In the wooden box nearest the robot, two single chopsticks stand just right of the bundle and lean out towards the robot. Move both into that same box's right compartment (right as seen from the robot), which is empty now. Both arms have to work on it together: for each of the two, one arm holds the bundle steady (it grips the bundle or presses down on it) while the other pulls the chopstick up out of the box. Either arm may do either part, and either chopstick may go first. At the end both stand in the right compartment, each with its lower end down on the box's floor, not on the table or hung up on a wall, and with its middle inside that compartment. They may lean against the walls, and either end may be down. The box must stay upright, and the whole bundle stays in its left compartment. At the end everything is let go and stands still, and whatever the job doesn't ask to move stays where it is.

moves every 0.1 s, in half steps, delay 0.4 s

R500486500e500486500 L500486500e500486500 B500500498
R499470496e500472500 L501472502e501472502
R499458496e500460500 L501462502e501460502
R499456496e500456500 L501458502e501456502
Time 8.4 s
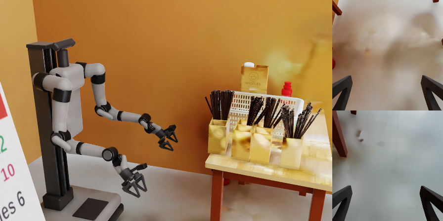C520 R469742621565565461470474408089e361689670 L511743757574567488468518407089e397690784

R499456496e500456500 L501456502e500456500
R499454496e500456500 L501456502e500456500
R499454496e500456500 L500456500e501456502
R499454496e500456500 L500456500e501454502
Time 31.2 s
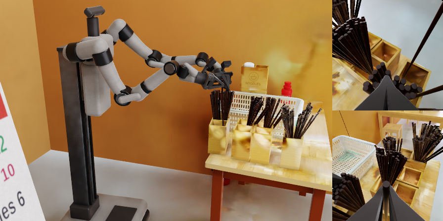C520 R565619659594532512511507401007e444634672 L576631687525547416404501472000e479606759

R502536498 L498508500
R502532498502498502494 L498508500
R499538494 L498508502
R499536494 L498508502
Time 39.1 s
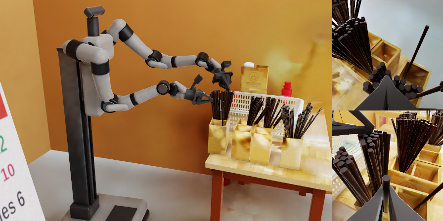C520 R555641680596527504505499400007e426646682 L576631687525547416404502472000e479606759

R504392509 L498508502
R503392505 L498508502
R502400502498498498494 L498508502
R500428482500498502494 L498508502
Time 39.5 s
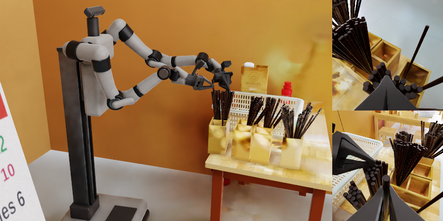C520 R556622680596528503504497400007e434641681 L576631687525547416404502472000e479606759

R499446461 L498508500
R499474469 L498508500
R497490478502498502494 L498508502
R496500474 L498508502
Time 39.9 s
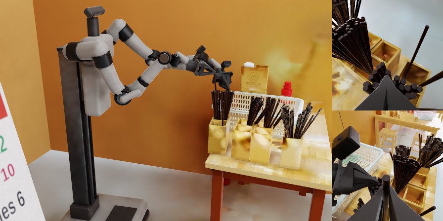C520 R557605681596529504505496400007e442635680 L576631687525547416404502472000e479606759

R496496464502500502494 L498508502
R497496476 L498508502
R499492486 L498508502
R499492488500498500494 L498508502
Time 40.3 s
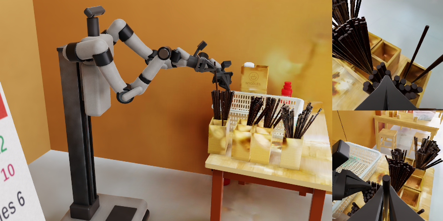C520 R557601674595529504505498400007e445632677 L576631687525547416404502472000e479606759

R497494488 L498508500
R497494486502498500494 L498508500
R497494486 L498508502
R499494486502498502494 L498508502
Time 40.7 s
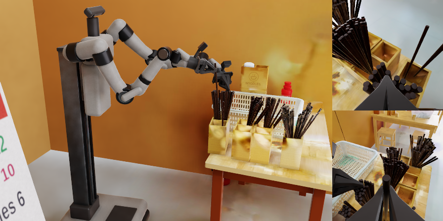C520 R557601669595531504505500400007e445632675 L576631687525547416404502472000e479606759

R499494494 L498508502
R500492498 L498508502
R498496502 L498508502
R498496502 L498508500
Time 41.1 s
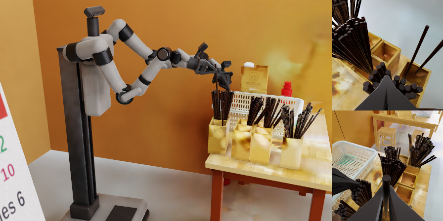C520 R556601666595531505505501400007e446632674 L576631687525547416404502472000e479606759

R498496502 L498508500
R498496502 L498508502
R498494500 L498508500
R498494500 L498508502
R500496500 L498508502
L498508502
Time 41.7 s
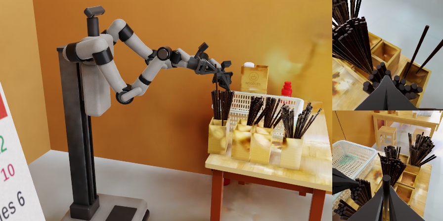C520 R556601665595532506505502400007e446632673 L576631687525547416404502472000e479606759

L498508502
L498508502
L498508502
L498508500
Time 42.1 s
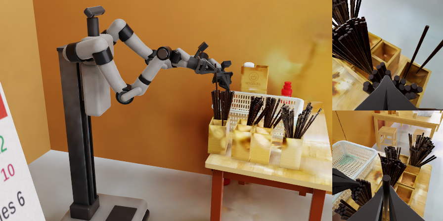C520 R556601665595532506506502400007e446632673 L576631687525547416404502472000e479606759

R501520496 L498508500
R500540492502500502494 L498508502
R499568488505500505494 L498508502
R500584484508500506494 L498508502
R499570488505500505494 L498508502
R499572488505500505494 L498508502
R501574487507500505494 L498508502
R499576486508500506494 L498508502
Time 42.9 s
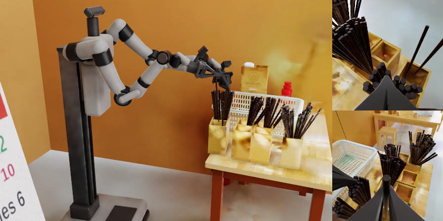C520 R556607664595531507506503400007e443635673 L576631687525547416404502472000e479606759

R499580488506500507494 L498508500
R500570490505498505494 L498508500
R500570490505500505494 L498508502
R498548492 L498508502
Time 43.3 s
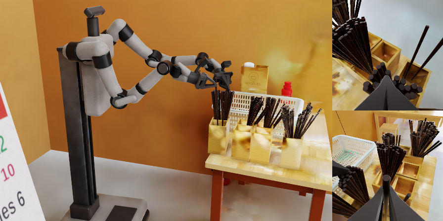C520 R557619661594532508506507400007e438639674 L576631687525547416404502472000e479606759

R497538497503500503494 L498508502
R499534496 L498508502
R499538494503500503494 L498508502
R497538497 L498508502
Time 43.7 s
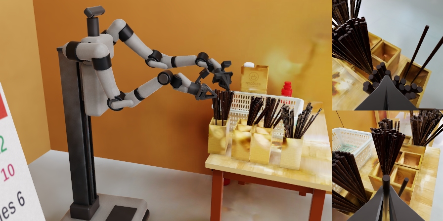C520 R557631659593534510506510401007e435641675 L576631687525547416404502472000e479606759

R497528497 L498508500
R498522498 L498508500
R498524498 L498508502
R497526497 L498508502
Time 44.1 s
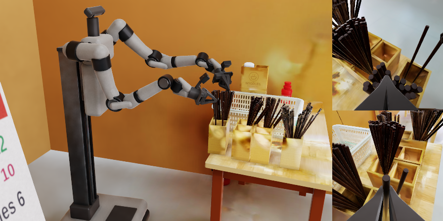C520 R557636658593535510506512401007e434642675 L576631687525547416404502472000e479606759

R497526497 L498508502
R498522498 L498508502
R498518500503500503522 L498508502
R498512500502500502522 L498508502
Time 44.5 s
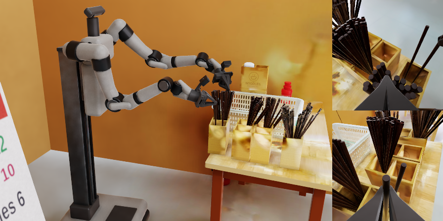C520 R557639657593535510507512401007e433643675 L576631687525547416404502472000e479606759

R498510500502500502518 L498508500
R498510500 L498508500
R498510500 L498508502
R498508500 L498508502
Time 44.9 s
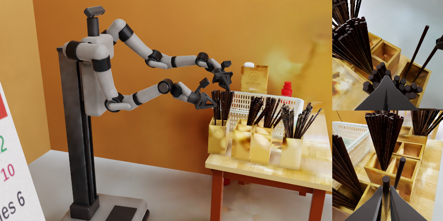C520 R557641657593535511507512401017e432643675 L576631687525547416404502472000e479606759

R500504502 L498508502
L498508502
L498508502
L498508502
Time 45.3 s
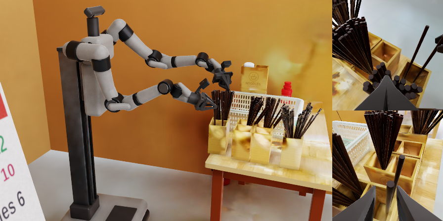C520 R556642657593536511507513401027e432643675 L576631687525547416404502472000e479606759

L498508502
L498508502
L498508500
L498508502
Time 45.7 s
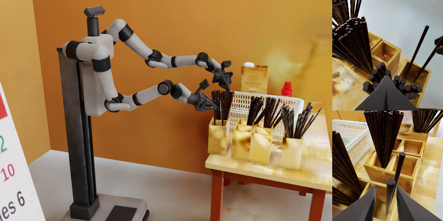C520 R556643657593536511507513401027e432644676 L576631687525547416404502472000e479606759

L498508502
R487492497 L498498502
R472486496 L498488502
R454482496 L496470509
R444482496 L493454516
R462492503 L497460515
R470494503 L496454519497502495500
R468490503 L493450524497504495500
R466490502 L494452530
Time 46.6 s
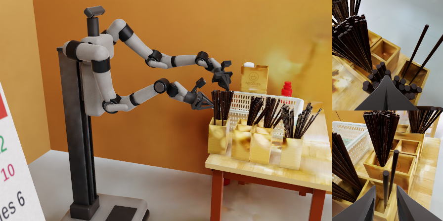C520 R551640655593536510505514401027e429645675 L575631688525549417404500471000e478606761

R474492502 L496460526
R482498504 L499462513
R486496503 L500464510
R487496505 L498462511
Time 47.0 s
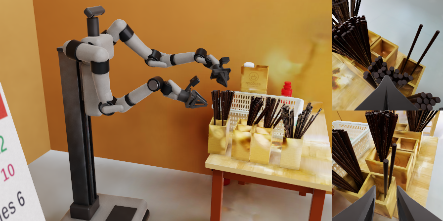C520 R544638654593536510505514401027e424647675 L574628693524549416404500472000e478607765

R487494505 L499460513
R487496505 L499462513
R487496505 L498464511
R487496505 L498464509
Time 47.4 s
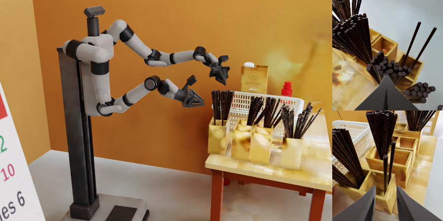C520 R541637654593536510505514401027e422648674 L573626696524550417404500472000e477607769

R489498505 L500466508
R493498506 L502468502
R495500505 L502470498
R497500505 L502468498
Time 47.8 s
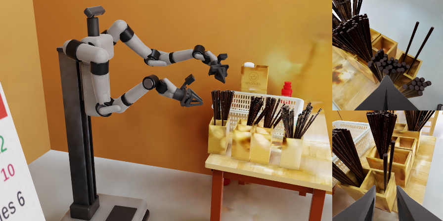C520 R539636653593536510505513401027e421649674 L572624699524550417404500472000e476607771

R497500507 L502470498
R497500505 L503468497
R497498505 L503476497
L502482498
L502486498
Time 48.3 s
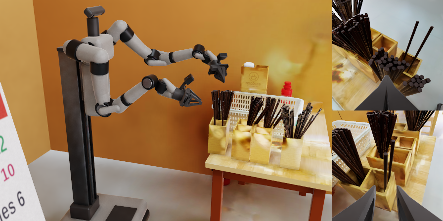C520 R538636654593536510505513401027e420649674 L572624700524549416404500472000e476607772

L502490500
L502494500
hold
hold
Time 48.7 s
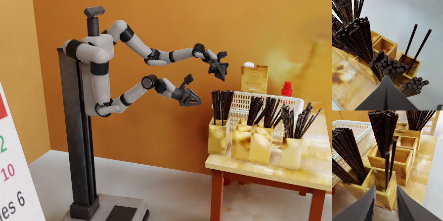C520 R538636654593536511506514401027e420649674 L572622700524549416404500473000e476606772

hold
hold
hold
hold
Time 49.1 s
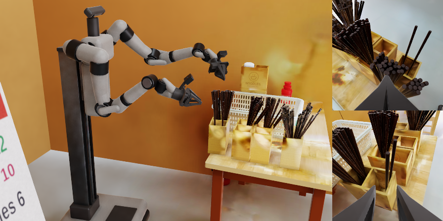C520 R538636654593536511506514401027e420649674 L572621699524548416404501473000e476606772

hold
hold
hold
hold
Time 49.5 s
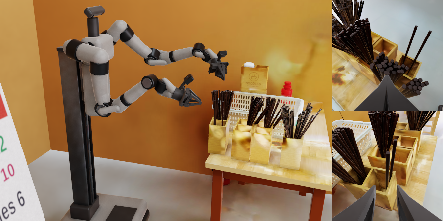C520 R538636654593536511506514401027e420649674 L572621699524548416404501473000e476606772

hold
hold
hold
hold
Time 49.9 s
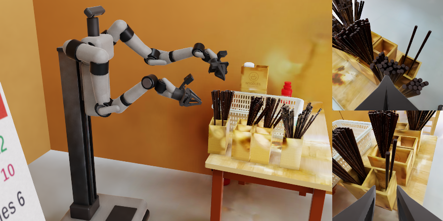C520 R538636654593536511506514401027e420649674 L572621699524548416404501473000e476606772

done
